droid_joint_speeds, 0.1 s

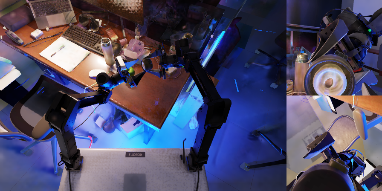R joints 13 108 105 -42 -63 78, 415 -55 267, 11 94 -33, -56 -22 -80, 63. L joints -28 108 59 72 37 -16, 404 -21 266, 40 -87 29, -92 -40 6, 85. Camera -111 -26 872, 50 -2 -87, 0 -100 2

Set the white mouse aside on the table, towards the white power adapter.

[-0.36, 0.39, 0.69, -0.95, 0.14, -1.13, 0.46, 0.58, -0.60, -0.37, -1.06, 0.34, 0.63, 0.02]
